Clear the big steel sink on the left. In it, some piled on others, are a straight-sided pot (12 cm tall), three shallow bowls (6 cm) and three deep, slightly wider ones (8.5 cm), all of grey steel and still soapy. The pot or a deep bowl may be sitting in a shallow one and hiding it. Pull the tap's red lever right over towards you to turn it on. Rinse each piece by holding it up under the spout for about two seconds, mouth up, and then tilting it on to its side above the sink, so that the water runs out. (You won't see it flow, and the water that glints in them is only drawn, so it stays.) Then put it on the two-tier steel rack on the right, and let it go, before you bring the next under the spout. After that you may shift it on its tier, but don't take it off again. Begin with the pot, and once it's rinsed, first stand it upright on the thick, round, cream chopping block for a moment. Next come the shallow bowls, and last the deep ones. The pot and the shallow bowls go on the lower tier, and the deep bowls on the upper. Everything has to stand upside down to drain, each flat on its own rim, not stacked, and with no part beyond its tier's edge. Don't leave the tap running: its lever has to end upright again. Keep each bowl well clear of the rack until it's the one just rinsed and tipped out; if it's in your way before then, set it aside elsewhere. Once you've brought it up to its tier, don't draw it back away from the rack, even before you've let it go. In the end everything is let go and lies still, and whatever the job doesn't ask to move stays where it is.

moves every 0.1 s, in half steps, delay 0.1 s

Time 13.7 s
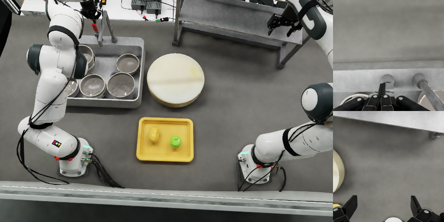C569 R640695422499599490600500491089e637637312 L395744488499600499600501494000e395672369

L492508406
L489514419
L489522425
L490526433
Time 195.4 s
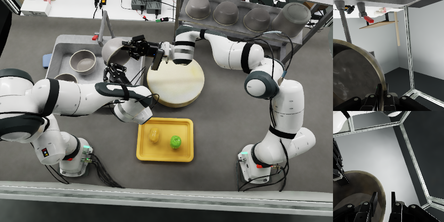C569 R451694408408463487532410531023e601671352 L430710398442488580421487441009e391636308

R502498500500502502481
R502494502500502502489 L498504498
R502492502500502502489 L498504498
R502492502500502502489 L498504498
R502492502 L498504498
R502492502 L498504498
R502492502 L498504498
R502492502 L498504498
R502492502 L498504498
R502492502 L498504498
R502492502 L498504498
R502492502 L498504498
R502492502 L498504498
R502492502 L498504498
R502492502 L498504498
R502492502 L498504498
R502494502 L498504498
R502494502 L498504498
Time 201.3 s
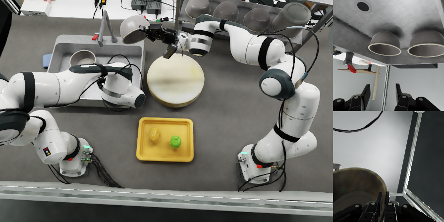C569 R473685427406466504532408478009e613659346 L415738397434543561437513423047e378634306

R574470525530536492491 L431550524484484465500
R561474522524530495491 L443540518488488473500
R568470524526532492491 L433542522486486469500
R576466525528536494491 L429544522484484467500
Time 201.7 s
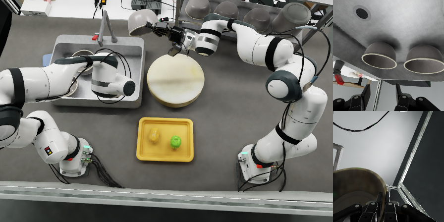C569 R481682430406467511526412461009e616654342 L407745401438558553446518418047e372634305

R561470522522530495491 L443536518484488475500
R569468522526532494491 L435536522482488471500
R578464525530536494491 L431540526482488467500
R563468520522530497491 L445532517484490475500
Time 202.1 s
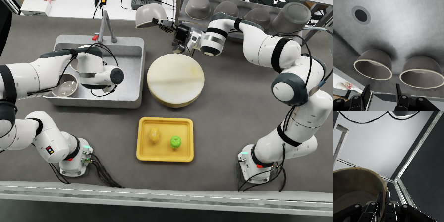C569 R489679433408467519518418446009e619650337 L400751406445571545456521413047e368634304

R571464522526532498491 L433534520482488471500
R578460523530534498491 L431536524480488467500
R565466518524528499491 L445530517484492475500
R573462521526530498491 L433530524482490473500
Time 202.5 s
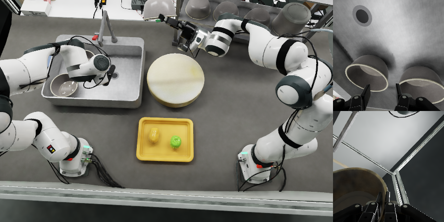C569 R497676436410466527508427433009e621647333 L393756411456582536466522408047e364635305

R582456523532534498491 L430532528482488469500
R567460518524528501491 L445526521484492475500
R573458519528532500491 L434526532484490473500
R579456521532534500491 L430528540482488471500
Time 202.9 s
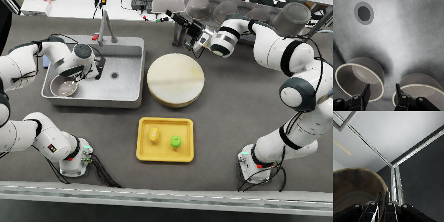C569 R505673440413463532498437422009e623645330 L385760414469591527476520405047e361635306

R592452526538540500491 L425532549480486467500
R600450528540542498491 L415536555480486467500
R602448530540542498491 L425534551485490477500
R602446528540542498491 L442532542487494487500
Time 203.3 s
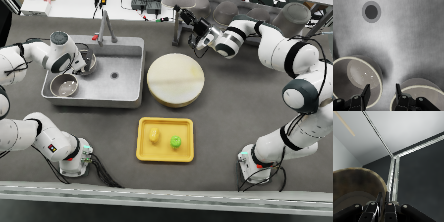C569 R516669444418457538483454413009e625643327 L376762419489598518488516402047e359636308

R600446528540542500491 L460530533488496493500
R600448528540542500491 L470526528488498495500
R595456540536538500491 L468526528490498495500
R589462553532536500491 L462524528490498495500
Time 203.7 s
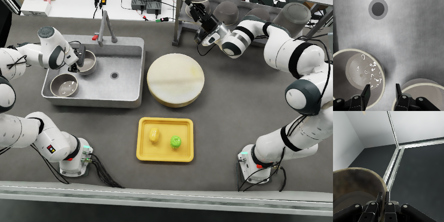C569 R528663448425450543466473410009e627642325 L372764423499599513494513401047e361636314

R577472571522528501491 L465520520492500500500
R561482586516520501491 L471516514492502504500
R548490599510514503491 L481514509495504508500
R537496610508510503491 L486512505494504506500
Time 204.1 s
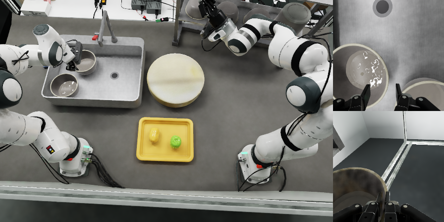C569 R539661456429446546455484412009e628643328 L369766426503599511497512401047e364636317

R527504609506506504491 L486512503494504506500
R518506597506502502491 L484512501494504506500
R511508585 L484512501494504506500
R508504572 L484512501494504506500
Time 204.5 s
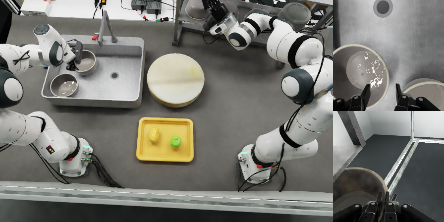C569 R544663468432444547452485413009e629648336 L369766426503599511497511401047e365636318

R508502560 L484512501494504506500
R505496542 L484512501494504506500
R502502530 L484512501494504506500
R501506522 L486510501494504506500
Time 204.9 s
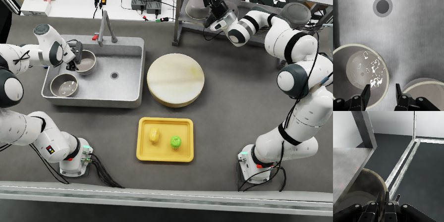C569 R545665475432443547452486413009e629652342 L369766426502599511497511401047e365636318

R501510520 L490506501496502506500
R501516518 L494504500
R501518520
R501524520
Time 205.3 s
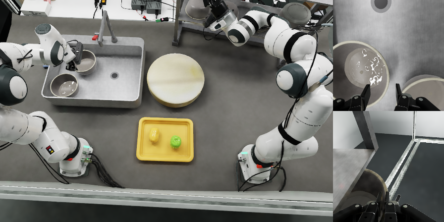C569 R545666476432443546452487413009e629653344 L367767427500600510495510401047e367636320

R501522520
R501520520
R501516520
R501512518
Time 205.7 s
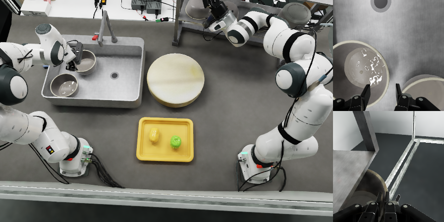C569 R545667476432443546452487413009e629654344 L367768427500600510495510401047e367636320

R501512518
R501510518
R501510518
R501510518
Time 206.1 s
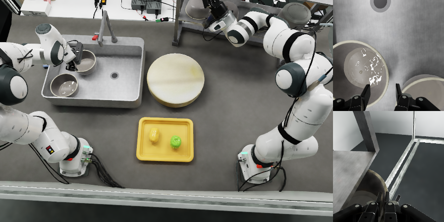C569 R545667476432443546452487413009e629654345 L367768426500600509495509401047e367636320

R501510518
R501510518
R501510516
R499506512
R496504506
R496504504
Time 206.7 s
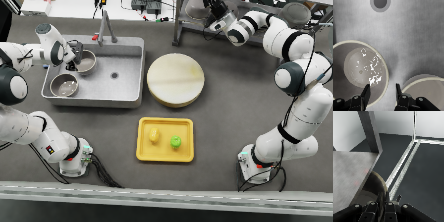C569 R546668478432443546452488413009e629655346 L367768426500600509495509401047e367636320

R496504502
R496504500
R496504500
R496504500
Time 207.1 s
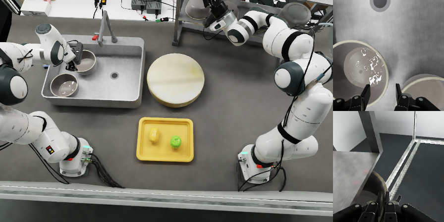C569 R546668478432443546452488413009e629655346 L367768426499600509495509401047e367636320

R496504500
R496504500
R496504500
R496502500
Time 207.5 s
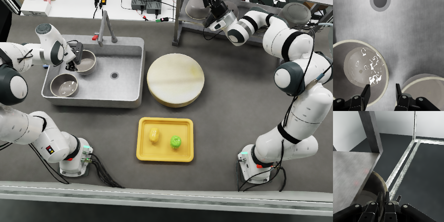C569 R546668478432443546452488413009e629655346 L367768426499600509495509401047e367636320

R496502500
R496502500496498500517 L502518500
R496502500496498500517 L504538502
R496502500496498500517 L504556504
